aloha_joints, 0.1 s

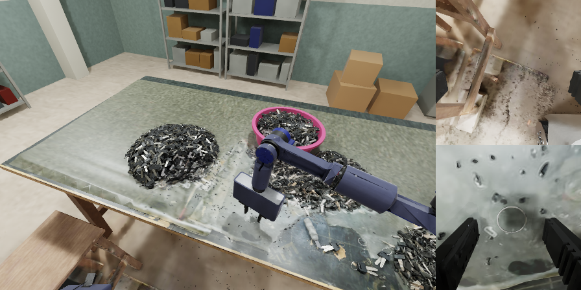R joints -1 84 17 -62 62 91 91, 581 -123 32, 0 -1 -100, -62 -79 1, 44. L joints 73 89 -78 -81 9 46 -17, 443 434 -234, 51 1 -86, 2 -100 0, 82. Base. Camera 217 0 669, 75 -1 -67, 0 -100 1
[1.272, 1.552, -1.366, -1.419, 0.163, 0.797, -0.304, 1.00, -0.023, 1.475, 0.301, -1.083, 1.079, 1.592, 1.582, 0.53, 0.000, 0.000, 0.000]

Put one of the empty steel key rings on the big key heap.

[1.272, 1.552, -1.366, -1.419, 0.163, 0.797, -0.304, 1.00, -0.028, 1.477, 0.299, -1.077, 1.076, 1.586, 1.582, 0.54, 0.000, 0.000, 0.000]
